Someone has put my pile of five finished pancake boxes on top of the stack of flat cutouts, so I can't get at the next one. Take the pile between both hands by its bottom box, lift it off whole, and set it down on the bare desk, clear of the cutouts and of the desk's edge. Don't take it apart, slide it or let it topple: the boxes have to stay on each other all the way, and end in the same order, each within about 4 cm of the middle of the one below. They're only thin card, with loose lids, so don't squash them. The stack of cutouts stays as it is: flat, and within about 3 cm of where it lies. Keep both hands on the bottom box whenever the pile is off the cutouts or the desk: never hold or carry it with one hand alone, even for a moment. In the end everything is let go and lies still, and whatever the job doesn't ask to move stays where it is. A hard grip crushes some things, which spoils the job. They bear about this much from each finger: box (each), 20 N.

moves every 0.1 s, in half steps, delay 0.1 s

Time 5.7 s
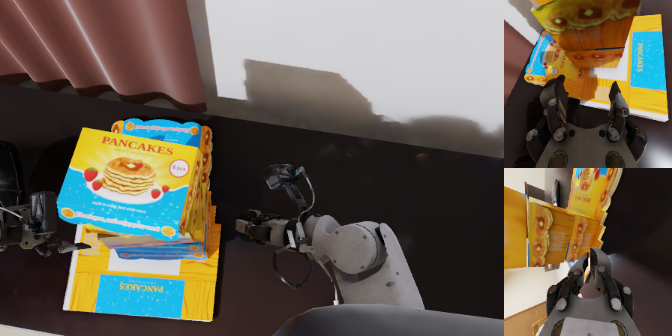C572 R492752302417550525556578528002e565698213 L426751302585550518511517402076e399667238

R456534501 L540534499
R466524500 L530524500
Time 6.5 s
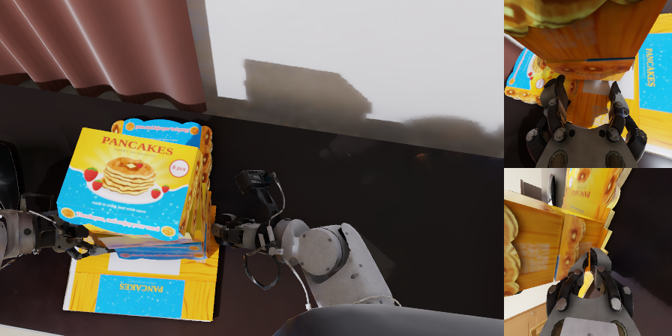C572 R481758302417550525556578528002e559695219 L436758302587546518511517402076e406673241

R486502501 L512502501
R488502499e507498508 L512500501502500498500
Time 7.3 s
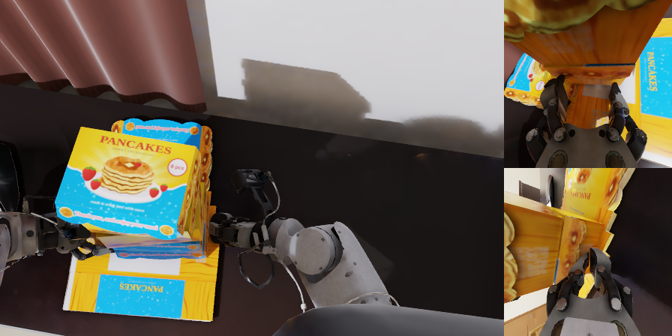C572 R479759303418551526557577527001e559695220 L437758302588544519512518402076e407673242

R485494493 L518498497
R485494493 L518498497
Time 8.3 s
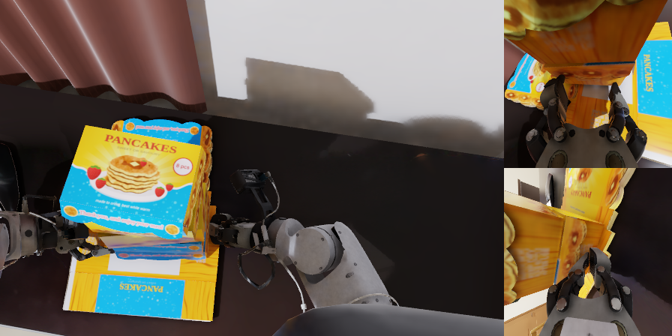C572 R480757303419552525558577527000e560695219 L438756302589541518512517402076e406672242

R498464494502498504505 L526472498501504490500
R500470494502500504505 L530474498501504492500
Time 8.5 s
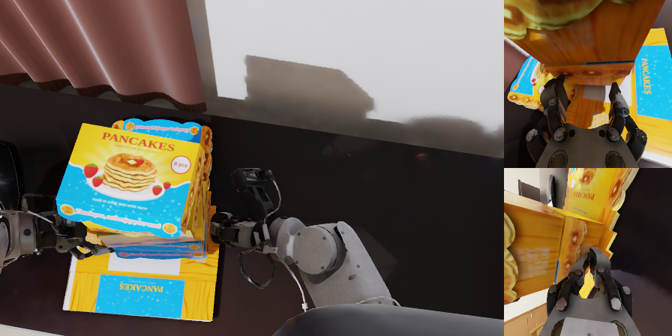C572 R481754302419552525558577527000e561696217 L439753302590540517511517402076e405671242

R501476492502500504505 L532480498502504494500
R497482492502498504505e512504495 L526486496500504494500
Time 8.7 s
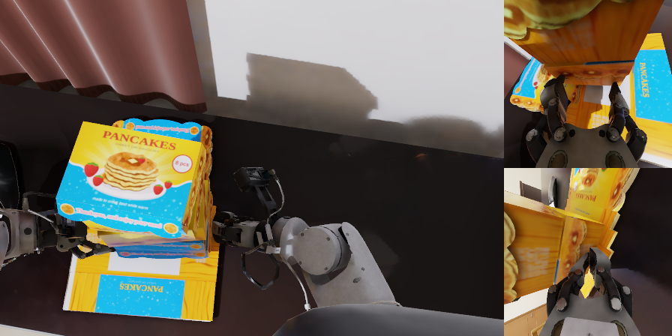C572 R482753302419552526558577527000e562697216 L440752302590539517511517402076e404671241

R492486495500498504505e508500501 L520490499
R488490497502498502505 L516494499
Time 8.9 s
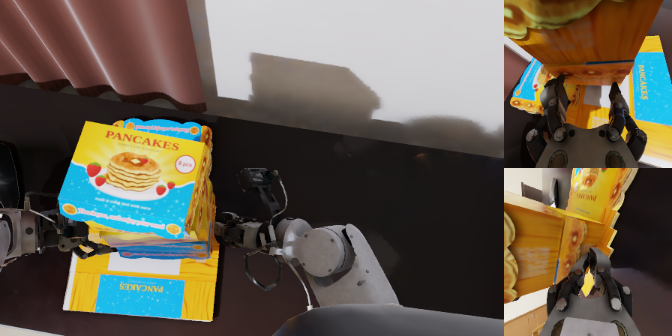C572 R482753302418552526558577526000e562697215 L440752301591539516510517402076e403670240

R488490499502498502505 L516494501
R488492497502496502505 L516496501
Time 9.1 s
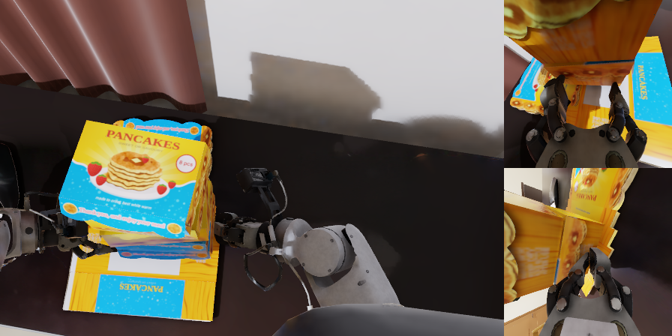C572 R482753302419552526558577527000e563697215 L440751301591539516510517402076e403670240

R488492497502496502505 L516496499
R488492497502498502505 L516496499
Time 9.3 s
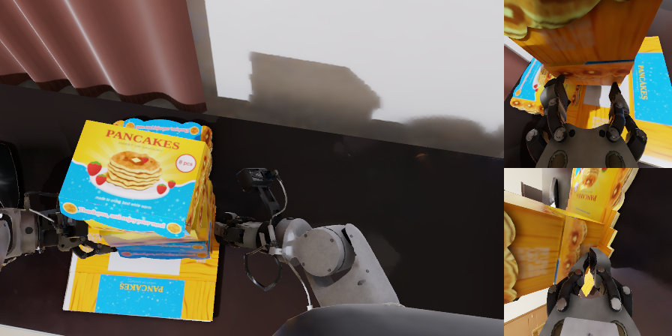C572 R482753302419552526558577527000e563697215 L440751302591539516510517402076e404670240

R488490497502498502505 L516494499
R488490497502498502505 L516494499
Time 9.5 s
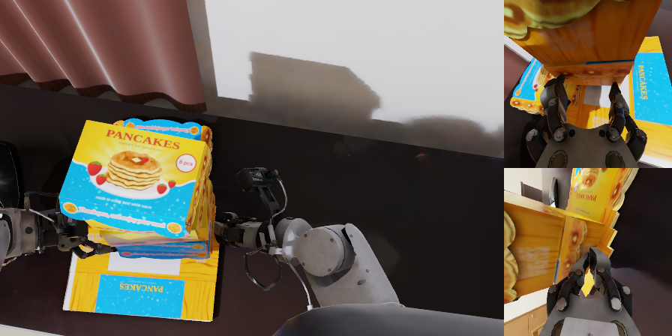C572 R482753302419552526558577527000e563697215 L440751302591539516510517402076e404670240

R488490497502498502505 L516496499
R488492495500496504505 L516496499
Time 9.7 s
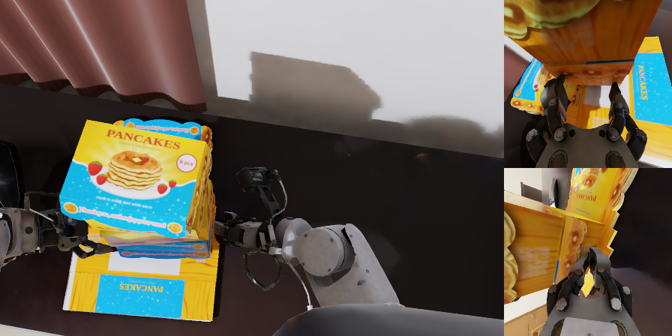C572 R482752302419552527558577527000e563697215 L440751302591539516510517402076e404670240

R488492495502496504505 L516496499
R488492497502498502505 L516496499
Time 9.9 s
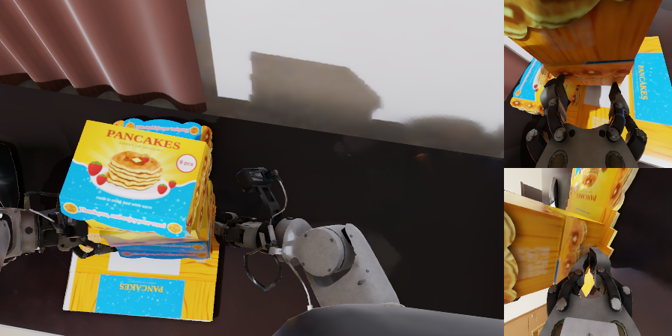C572 R482753302418552526557577527000e563697215 L440751302591539516510517402076e404670240

R488492497502498502505 L516496499
R488490497502498502505 L516496499
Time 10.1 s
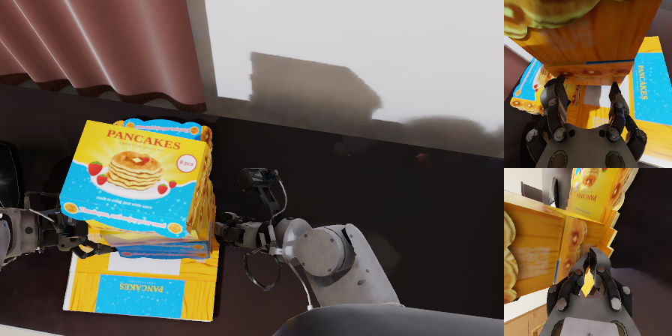C572 R482753302419552526558577527000e563697215 L440751302591539516510517402076e404670240

R488490497502498502505 L516496499
R496490494500498502505 L524494498
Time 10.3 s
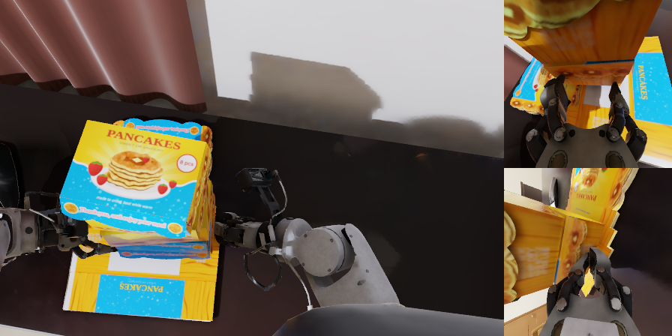C572 R482753302419552526558577527000e563697215 L440751302591539516510517402076e403670240

R503488492500498504505 L532492496
R521488487502500504505 L550490493502504496500
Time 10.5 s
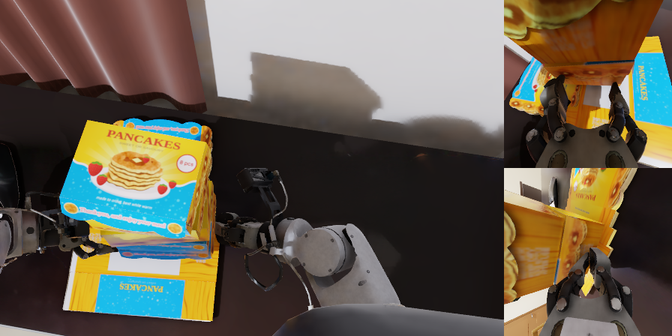C572 R484752301419552526558577526000e564697214 L442752301591539516510517402076e403670239

R535488484502502504505 L563490490502506496500
R551490478502502502505 L579488487500508494500
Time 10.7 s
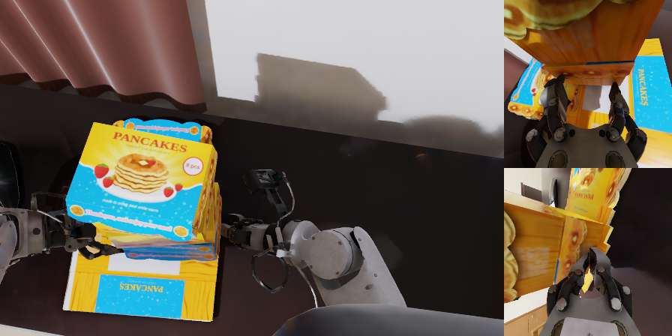C572 R488752300419552527558577526000e566698211 L446751301591540515509517402076e402670238

R558490476502504502505 L587488484500508494500
R539490481502502504505 L567488487500506494500
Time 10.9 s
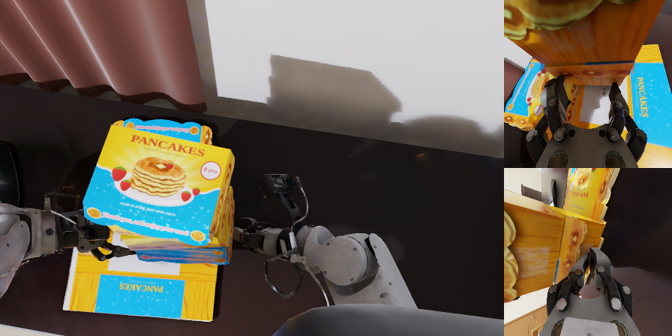C572 R495752298420552529559577525000e570699208 L453751300591540513507517402076e401670236

R537492481500502504505 L567490485500506494500
R547488479500502504505 L575492487500506496500
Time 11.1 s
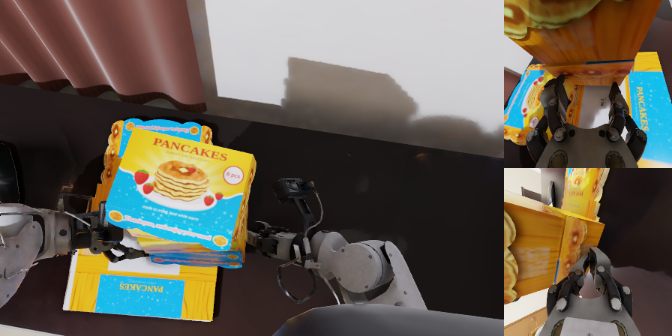C572 R499752297420552530559577524000e573700204 L457751299591540512506517402076e401670235

R553492478502502502505 L581488484502506494500
R555494478502502502505 L583488484499506492500
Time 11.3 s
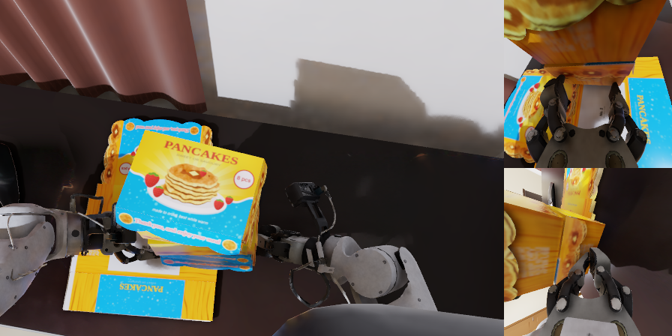C572 R506751295420552531559577523000e576700201 L464751298591540511504517402076e401671234

R558492476502504502505 L587490482500508494500
R560494476502504502505 L589490484500508494500
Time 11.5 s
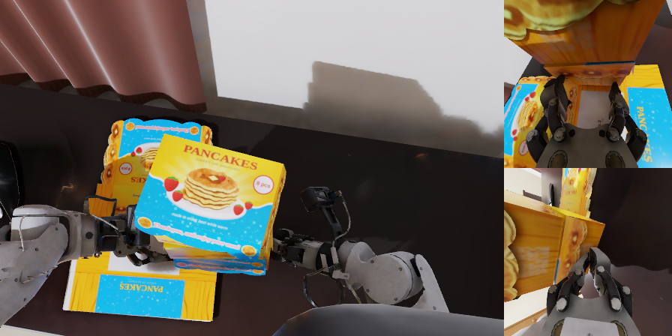C572 R512751293421552533560577522000e579700198 L470751297591539509502517402076e402672234

R558494476502504502505 L589488482500508494500
R560494476500504502505 L589490480500506494500
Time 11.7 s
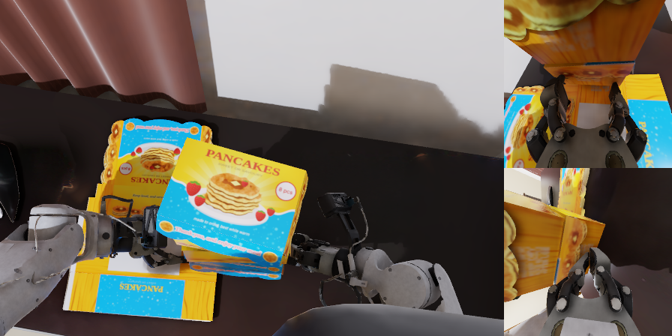C572 R519751291422552535560577521000e582700194 L477751295592540507500517401076e404674234

R558494476500502502505 L589488480500506494500
R558498476502502502505 L589490480500508494500e523516510
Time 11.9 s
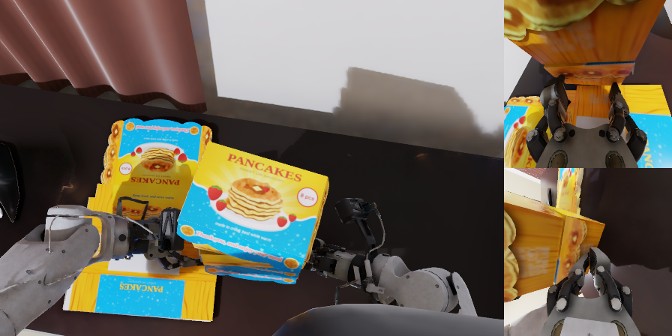C572 R526751289422552536560577519000e586699191 L484751294592540506499517402076e405675234

R560500476502504502505 L589492482500508494500e527516514
R553500478502504502505 L583494482500508494500
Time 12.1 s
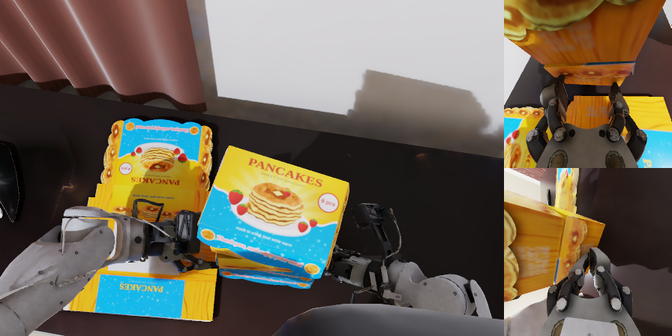C572 R533752287423552538561577519000e589698188 L491752293592539504497517402076e407677235

R553504478502502502505 L583496482500508494500
R555506478502502502505 L583500482500508494500
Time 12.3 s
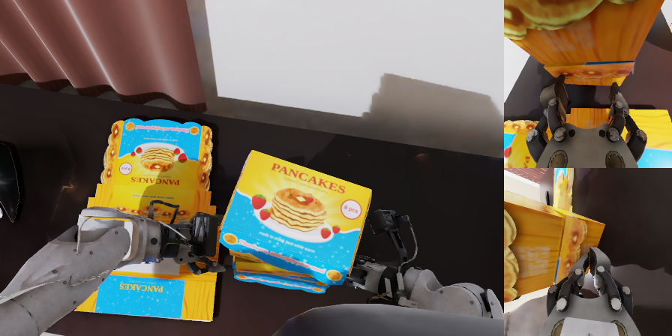C572 R539752285424551539561577518000e591697185 L498753292592539502495517402076e410679236

R539506483500502502505 L567498483500506494500
R531510484500502502505 L559502484500504496500
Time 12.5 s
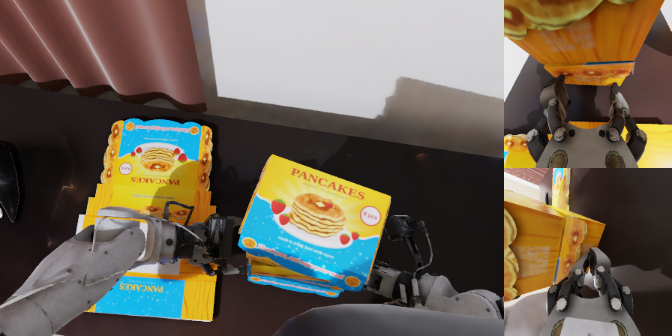C572 R545754284425552540562577517000e593696183 L504753290592538501493517402076e413680236

R525510486500500504505 L555506488
R523512486500500502505 L551504486498504496500
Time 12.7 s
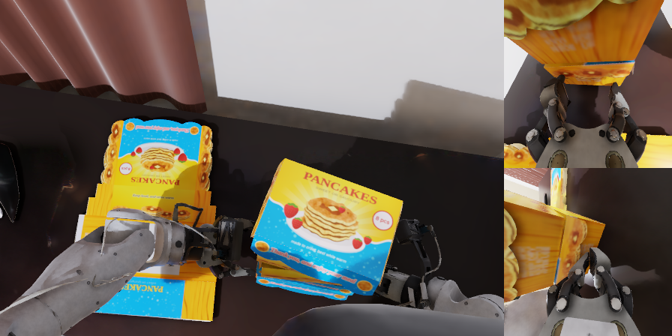C572 R549755282425551541561577516000e595696183 L507755290592539500493517402076e415682237

R511514491502500502505 L539506489500504494500
R504514494502500502505 L534508492500504494500
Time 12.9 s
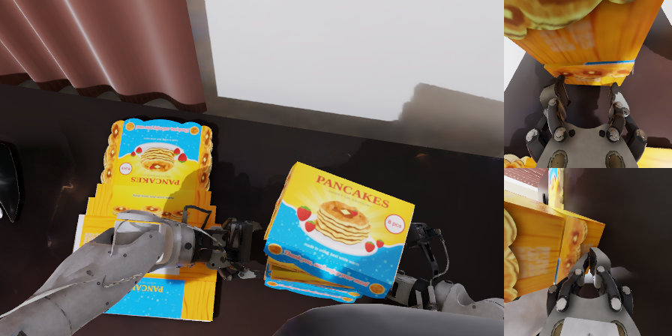C572 R551757282425551542562577516000e595695182 L510757289592539500492517402076e418683237

R502514494500498502505 L530508492
R496506496500498502505 L526500494
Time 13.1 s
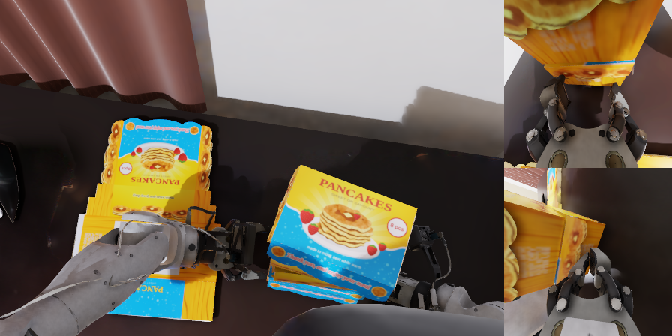C572 R552759281425552542562577515000e595695182 L511759289592539499492517402076e420684238

R492506499502498502505 L520498495
R490506499502498502505 L518500495
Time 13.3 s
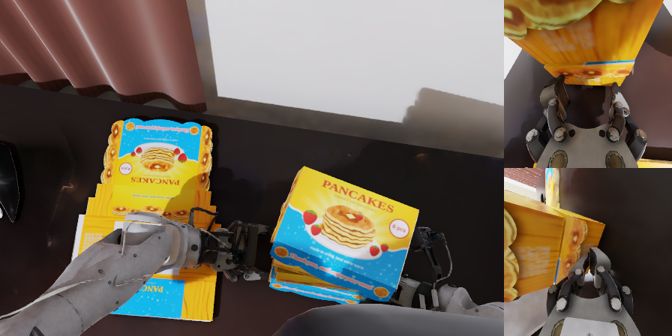C572 R553760281425552542562577516000e596695182 L511760289592538499492517402076e421684239

R488510499500498502505 L516502495
R486504501500498504505 L514500497
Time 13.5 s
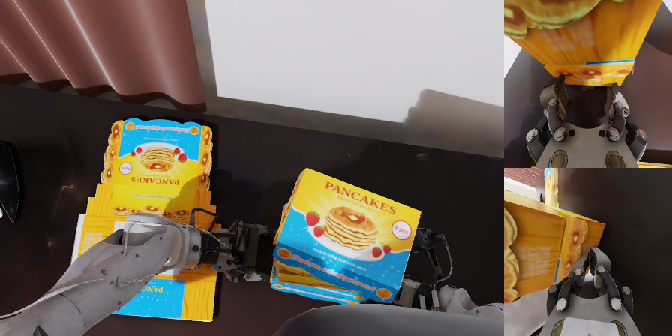C572 R553761281425552542562577515000e595695183 L512761289592538499492517402076e422684239

R486504501502498504505 L514500497
R486506499502498502505 L514502497
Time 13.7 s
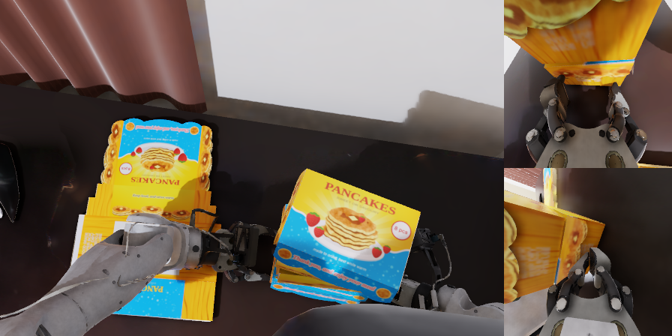C572 R553762281425552542562577515000e595695183 L512761289592538499492517402076e423684239

R484504499502498502505 L514500495
R484498499502496502505 L514494497
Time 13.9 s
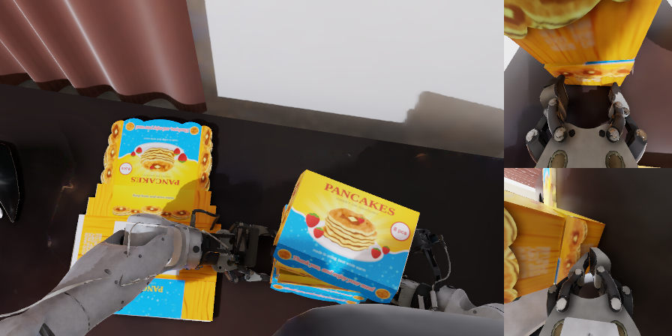C572 R553762281425552542562577515000e595695183 L512762289593538499492517402076e423685240

R486498499500496502505 L514492495
R486498499500498502505 L514492495
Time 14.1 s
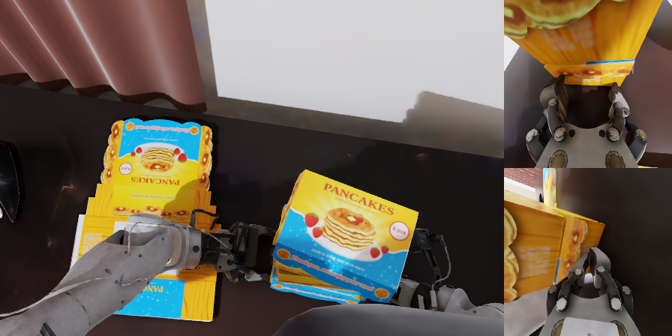C572 R553762281425552542562577516000e595696184 L512762289593538499492517402076e423685240

R486498499500498504505 L514492495
R486498497500498504505 L514492495
